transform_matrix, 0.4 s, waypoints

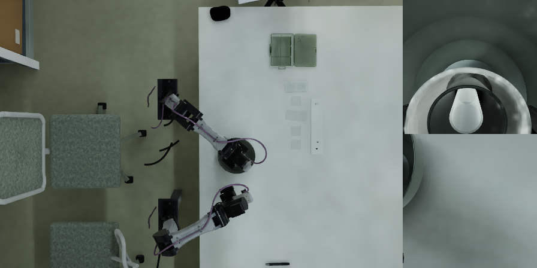R 321 -158 202, 35 17 -92, 43 -90 0, 89. L 340 21 94, 27 -22 -94, -65 -76 -1, 74. Camera 173 176 1987, -1 -2 -100, 100 0 -1
right matrix: 0.831 0.429 0.355 0.321 0.393 -0.903 0.172 -0.158 0.394 -0.003 -0.919 0.202; gripper: 0.089
left matrix: 0.711 -0.649 0.272 0.340 -0.611 -0.761 -0.218 0.021 0.348 -0.011 -0.937 0.094; gripper: 0.074

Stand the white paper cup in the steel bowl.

right matrix: 0.831 0.431 0.353 0.321 0.394 -0.903 0.173 -0.158 0.393 -0.005 -0.919 0.203; gripper: 0.090
left matrix: 0.725 -0.639 0.259 0.335 -0.605 -0.769 -0.205 0.025 0.330 -0.008 -0.944 0.084; gripper: 0.072
